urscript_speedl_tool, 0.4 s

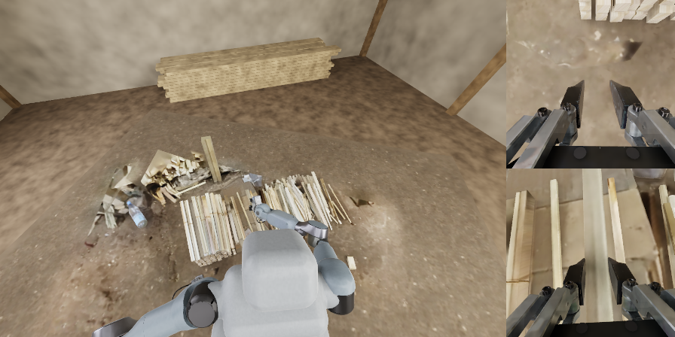R -48 1331 702, -25 80 54, 95 11 28, 26. L -339 1361 187, -15 91 39, 93 0 36, 29. Camera 1472, -2 78 63, 100 3 0

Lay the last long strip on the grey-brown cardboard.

speedl(in_tool([0.010, -0.033, 0.040, 0.05, 0.00, -0.04]), a=5) # right
rq_move(255) # right
speedl(in_tool([0.000, 0.000, 0.000, 0.00, 0.00, 0.00]), a=5) # left
rq_move(179) # left
